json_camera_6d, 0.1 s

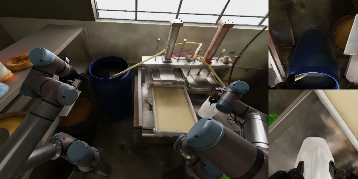R 642 130 864, 19 47 86, -74 -51 44, 55. L -351 -63 721, 4 20 98, -100 -5 6, 88. Camera 934, 2 -67 -74
{"right": {"position": [0.642, 0.130, 0.864], "rotation": [-0.646, 0.722, -0.246, -0.738, -0.510, 0.442], "gripper": 0.055}, "left": {"position": [-0.351, -0.063, 0.721], "rotation": [-0.060, 0.978, -0.201, -0.997, -0.050, 0.056], "gripper": 0.088}}

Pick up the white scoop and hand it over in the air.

{"right": {"position": [0.643, 0.132, 0.866], "rotation": [-0.647, 0.722, -0.246, -0.738, -0.511, 0.441], "gripper": 0.055}, "left": {"position": [-0.351, -0.063, 0.721], "rotation": [-0.060, 0.978, -0.201, -0.997, -0.049, 0.056], "gripper": 0.088}}
